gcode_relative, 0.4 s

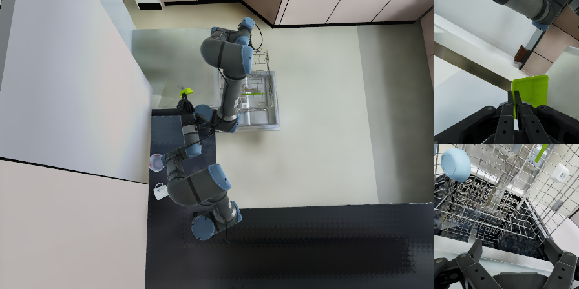R -176 -743 846, 31 26 -92, -49 87 8, 87. L 87 -372 1166, 16 -99 -2, -49 -7 -87, 4. Camera -76 141 2418, 0 -20 -98, -100 2 0

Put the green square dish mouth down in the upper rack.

T1 G91 G1 X66.5 Y18.8 Z30.3 A5.9 B-3.1 C7.5 S87.5
T2 G91 G1 X0.0 Y0.0 Z0.0 A0.0 B0.0 C0.0 S0.0
